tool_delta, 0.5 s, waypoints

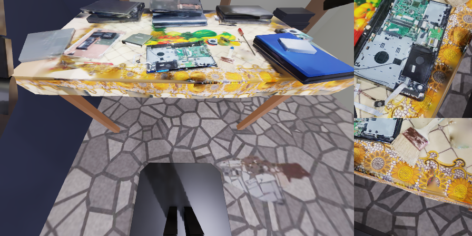R 318 45 276, -22 77 60, 94 0 34, 99. L -189 49 399, 67 65 37, 49 -1 -87, 99. Base. Camera 295, 0 87 50, 100 0 0

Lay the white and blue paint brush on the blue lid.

R500500500500500500499 L500500500500500500500 B519517496
